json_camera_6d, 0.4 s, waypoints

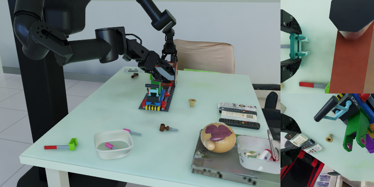R 129 -71 1160, 73 49 48, 47 -87 17, 30. L 193 -177 1771, 2 84 55, -100 -2 8, 56. Camera 556, 0 -93 -37
{"right": {"position": [0.129, -0.071, 1.160], "rotation": [-0.496, -0.100, 0.862, 0.470, -0.866, 0.170], "gripper": 0.030}, "left": {"position": [0.193, -0.177, 1.771], "rotation": [-0.080, 0.549, -0.832, -0.996, -0.024, 0.080], "gripper": 0.056}}

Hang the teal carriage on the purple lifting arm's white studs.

{"right": {"position": [0.129, -0.071, 1.160], "rotation": [-0.497, -0.099, 0.862, 0.470, -0.866, 0.171], "gripper": 0.031}, "left": {"position": [0.191, -0.190, 1.767], "rotation": [-0.080, 0.549, -0.832, -0.997, -0.024, 0.080], "gripper": 0.015}}
